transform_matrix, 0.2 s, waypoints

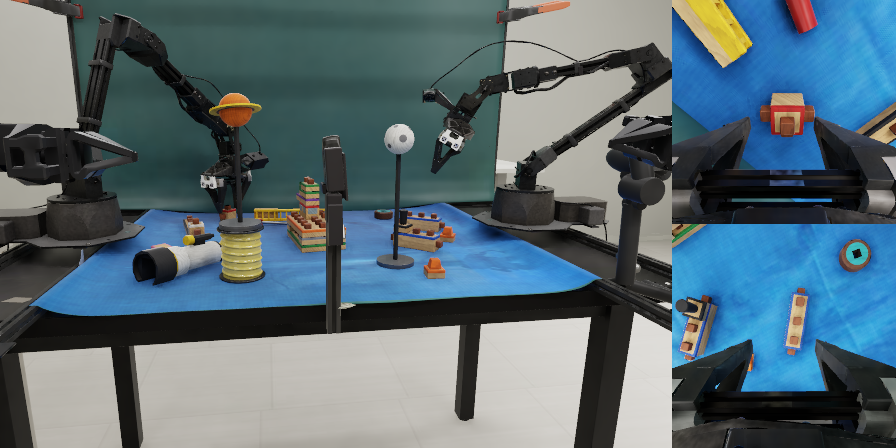R 87 -290 162, 22 45 -86, 91 -42 1, 56. L 288 213 39, 0 -1 -100, -79 61 -1, 55. Camera -979 107 274, 96 -14 -22, -15 -99 0
right matrix: 0.359 0.906 0.223 0.087 0.787 -0.422 0.451 -0.290 0.502 0.014 -0.864 0.162; gripper: 0.056
left matrix: -0.607 -0.795 0.001 0.288 -0.795 0.607 -0.012 0.213 0.009 -0.008 -1.000 0.039; gripper: 0.055

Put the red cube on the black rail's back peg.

right matrix: 0.363 0.906 0.219 0.087 0.786 -0.423 0.451 -0.291 0.501 0.008 -0.865 0.162
left matrix: -0.607 -0.794 -0.017 0.285 -0.794 0.607 -0.008 0.215 0.017 0.008 -1.000 0.037; gripper: 0.056
